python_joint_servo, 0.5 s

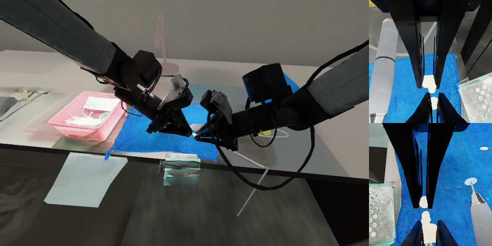R joints 24 100 35 19 -41 -33, 283 -60 42, 21 81 -55, 97 -26 -1, 14. L joints -31 119 71 -21 53 62, 289 -24 53, -23 -80 -56, -96 26 2, 8. Camera 0 -3 339, 75 -3 -67, -3 -100 2
right.servo_j([0.424, 1.742, 0.604, 0.329, -0.709, -0.584])
right.gripper.move(0.014)
left.servo_j([-0.545, 2.075, 1.238, -0.358, 0.933, 1.090])
left.gripper.move(0.008)

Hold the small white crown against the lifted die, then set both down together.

right.servo_j([0.425, 1.795, 0.589, 0.393, -0.710, -0.583])
right.gripper.move(0.009)
left.servo_j([-0.540, 2.121, 1.203, -0.275, 0.932, 1.086])
left.gripper.move(0.003)
